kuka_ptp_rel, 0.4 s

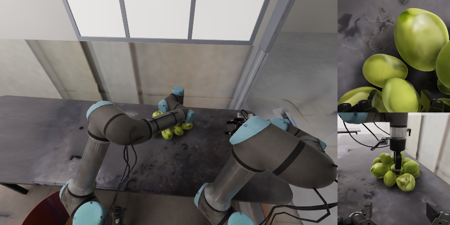R joints 45 -77 107 -80 -38 43, 532 -352 191, 29 83 -47, 95 -32 1, 87. L joints 52 -51 75 -114 -90 -21, 652 -35 68, -1 0 -100, 29 96 0, 75. Camera -102 -17 949, 70 4 -71, 6 -100 1

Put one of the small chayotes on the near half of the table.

L: PTP_REL {A1 0.00, A2 -0.01, A3 -0.05, A4 0.06, A5 0.00, A6 0.00}
L: GRIP(70.6)
